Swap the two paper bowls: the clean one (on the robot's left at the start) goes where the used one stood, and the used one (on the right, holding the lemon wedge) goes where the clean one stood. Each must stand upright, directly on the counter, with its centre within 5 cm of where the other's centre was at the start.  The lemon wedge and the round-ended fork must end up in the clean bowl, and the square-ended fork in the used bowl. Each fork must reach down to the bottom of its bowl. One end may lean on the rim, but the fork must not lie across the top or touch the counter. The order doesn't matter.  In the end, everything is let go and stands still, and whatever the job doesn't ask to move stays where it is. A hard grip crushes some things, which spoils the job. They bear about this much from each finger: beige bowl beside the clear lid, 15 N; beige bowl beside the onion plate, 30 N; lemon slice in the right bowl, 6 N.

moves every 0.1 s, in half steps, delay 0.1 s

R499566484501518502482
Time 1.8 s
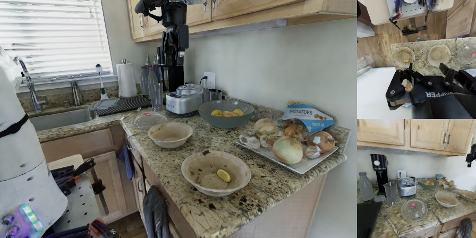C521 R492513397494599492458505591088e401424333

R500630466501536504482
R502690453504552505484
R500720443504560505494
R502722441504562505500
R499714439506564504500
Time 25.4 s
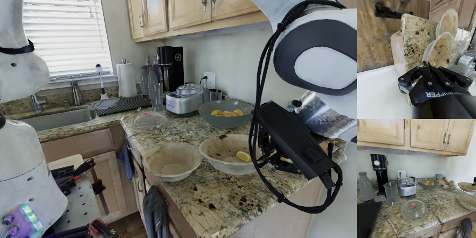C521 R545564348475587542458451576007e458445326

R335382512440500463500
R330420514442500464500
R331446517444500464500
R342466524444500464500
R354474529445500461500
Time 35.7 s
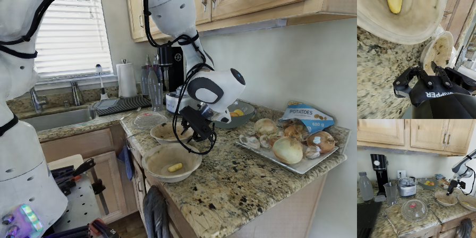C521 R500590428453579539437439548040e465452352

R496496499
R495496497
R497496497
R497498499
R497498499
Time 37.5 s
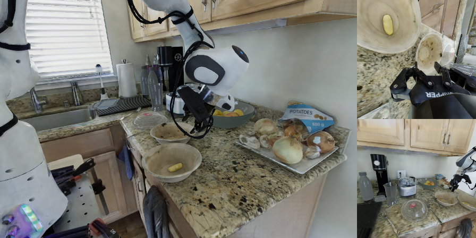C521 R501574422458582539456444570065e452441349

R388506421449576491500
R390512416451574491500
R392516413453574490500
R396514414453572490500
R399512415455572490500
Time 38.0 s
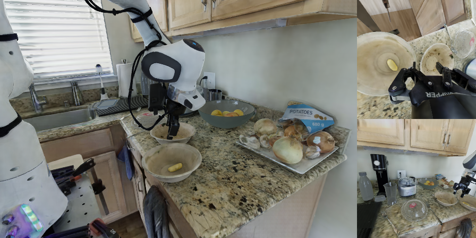C521 R481577413473592528496470595070e433430350

R406508419456566489500
R413506421458562488500
R428504429463554489500
R442504437469546489500
R459502446475534489500
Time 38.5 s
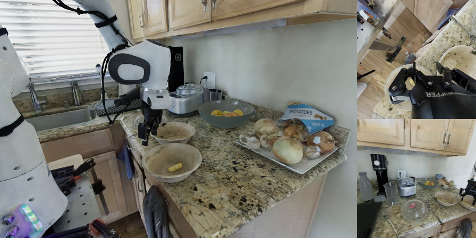C521 R464579404481597513535494593070e419426349

R471500455482524489500
R489500468488510489500
R503500478494500489500
R508500480499496490500
R509502482499494492500
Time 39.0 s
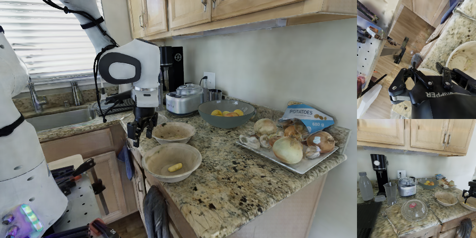C521 R460579400483598507547501588070e414425348

R506502481499494492500
R506502481498494492500
R506502481498494492500
R506502481498494492500
R506502481498496492500
R506502481498496492500
R505502482498496492500
R505500482498496494500
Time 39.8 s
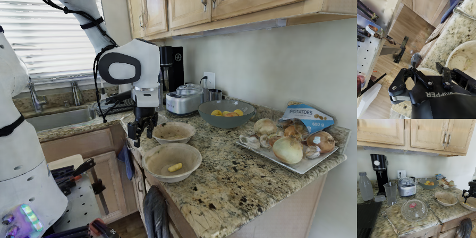C521 R460579400484598507546501589070e413425348

R503500484498496494500
R503500484498496494500
R503500484498498494500
R503500484498498494500
R503500484498498494500
R503500484498498494500
R503500484498498494500
R501500485498498494500
R501500489
R502500493
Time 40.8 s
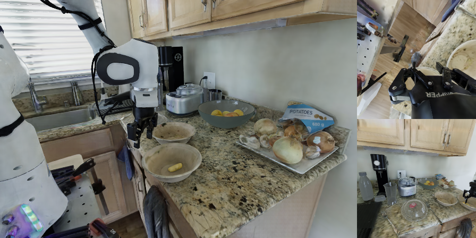C521 R460579399486599506545501589070e412425348

hold
hold
hold
hold
hold
hold
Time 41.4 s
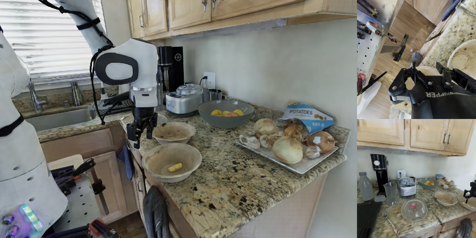C521 R461579398487599506545500589070e412425348

R493542498500496500500
R488584496500494500500
R489586493501494502500
R496574493500496506500
R520548491502500508500
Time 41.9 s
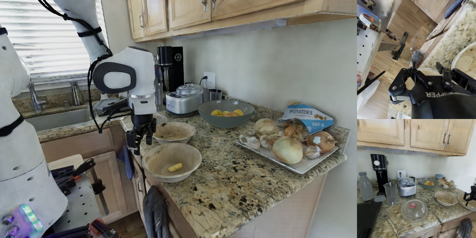C521 R460586396490599505543500590070e418426350

R544526488502500506500
R567512480
R580510474
R597510462
R609512454500498506500
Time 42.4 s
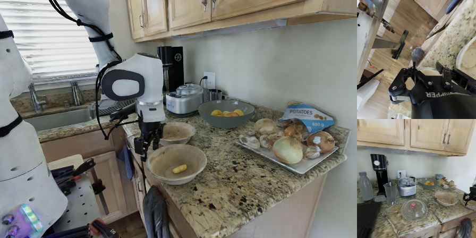C521 R468589392490599506543499590070e427428350

R614512450501498508500
R614514448501498508500
R599514455501498510500
R586516461501496508500
R565516473501496508500
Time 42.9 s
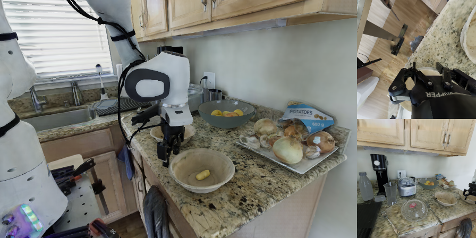C521 R488589383491599506544499590070e435430347

R549516482501496508500
R525500492501496508500
R511486496501496508500
R492444507498496507500
R479406513500496506500
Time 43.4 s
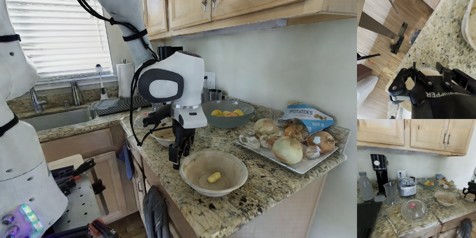C521 R495589380489599507544499590070e438431346

R463386535499490504500
R451380556500488500500
R429414593501474496466
R410454618500462494466
R389486650500454494469
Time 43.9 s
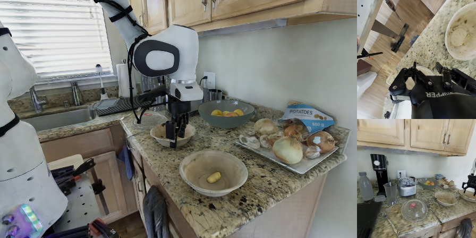C521 R491572390491599505535499594062e423426346

R381506669500452494479
R387508676499452490488
R394506678501452489500
R404504677501452491500
R410502677502454493500
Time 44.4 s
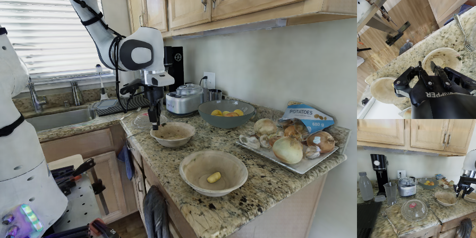C521 R469571420498600501502499600036e417426351

R413504678502456493500
R413508678500456494500
R409512679499456496500
R409514677497456497500
R409518677497456497500
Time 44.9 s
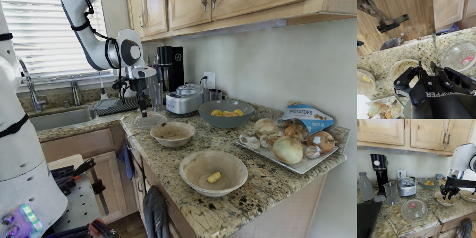C521 R452568451507600504470498595036e422430360

R410520677496456495500
R412524676498456494500
R414528675501456496500
R418532674501456496500
R421536675500456494500e502598623
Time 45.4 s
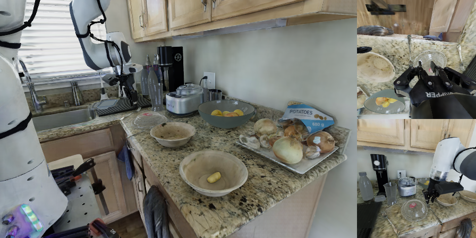C521 R433567482510599511443497582036e428439376

R421540675499454492500e490608625
R419542678499450492500
R420542673499450490500
R425544670499452490500
R438544651499458490500
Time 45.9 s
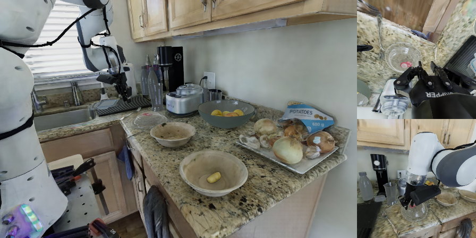C521 R415568512510598519422496562036e426454393

R447544633499464490500
R464542602498472492500
R475538580496478493500
R495534542494488494500
R508530512494494494500
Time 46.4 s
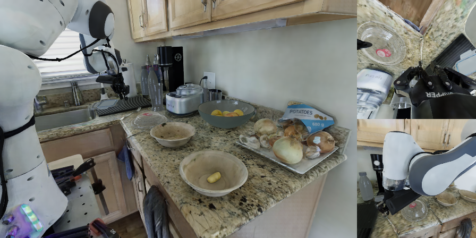C521 R405571532509597524412497547036e422469405

R510526499494498494500
R509524495492496494500
R504522494492496496500
R504522494492496496500
R503522495492496496500
R503522495492496496500
R503522495492496496500
R502524493492496496500
R502524493492496496500
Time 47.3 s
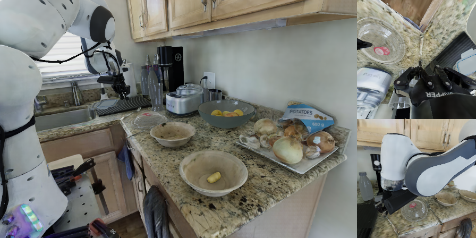C521 R406571533510597523412497547036e422471406

R501522496494496496500
R499518498495498497500
R499516498495498497500
R499516498495498497500
R499516498495498497500
R499516498495498497500
R499516498495498497500
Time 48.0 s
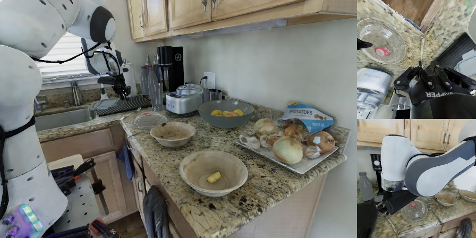C521 R407572532510597522412498547036e422472406

R498514501
R494510502
R494506502
hold
hold
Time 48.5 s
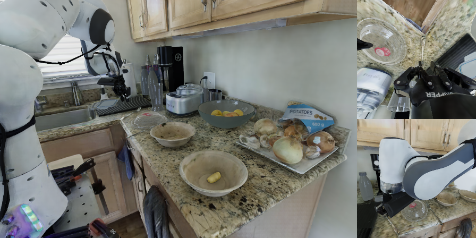C521 R407574532511597521411500546036e421473407

hold
hold
hold
hold
hold
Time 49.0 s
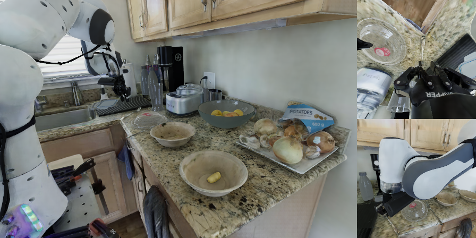C521 R407574532511597521411500546036e420474407

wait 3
R505548509500498500500
R508598518500494500500
R510622524
R507628534504494501500
R505598536506496500500
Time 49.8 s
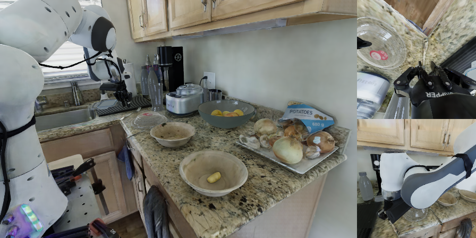C521 R408585532510598518410501545036e420479409

R505566536508498499500
R505536534508498499500
R506518532508500499500
R507516529508500498500
R508520525508500498500
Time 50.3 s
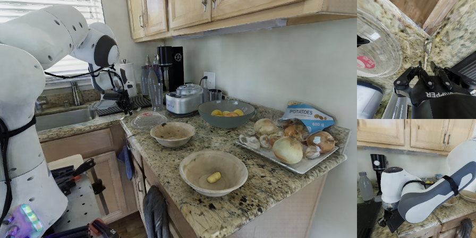C521 R408598535509598518410500544036e419491413

R506516519508498498500
R503512516506498498500
R503504516506498498500
R504504513506498498500
R504504511506500498464
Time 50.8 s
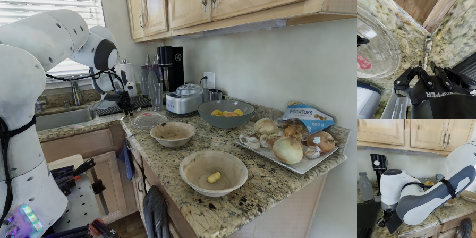C521 R408599536510598519410500544036e418494413

R505504509506500498464
R505504509506500498467
R502506508506500498476
R502506506504500499486
R502506506504500499491
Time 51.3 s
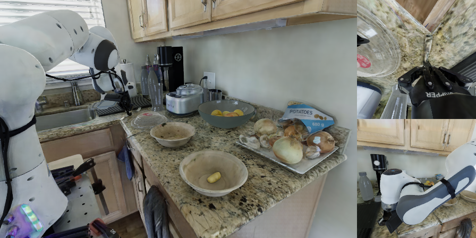C521 R409599537510598519410500544009e418494413

R502506506504500499491
R502506506504500499491
R502506506
R502506506
R502506506
R502506506
R496462495
R493420484
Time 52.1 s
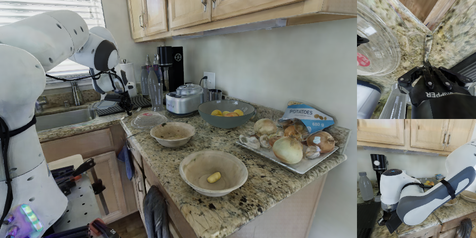C521 R409599537511597520410501543009e418493413

R488390477
R487368466
R491382459
R497406453
R500448454494502500491
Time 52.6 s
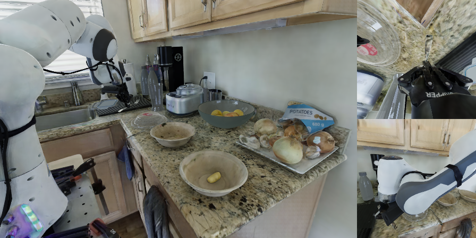C521 R407584539510596524410499543009e419485411

R501480458492502501491
R500494462492504501491
R498494467494504502491
R498488473494504502491
R499482477
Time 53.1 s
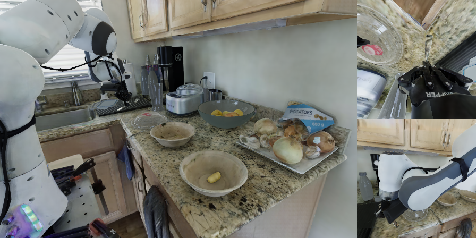C521 R407583536511597523409500542009e420481410

R501480479
R501480479
R499480479
R499480479
R499480477
R499480477
R499480477
R499480477
R499480477
R498482480
R498484482
R498490486
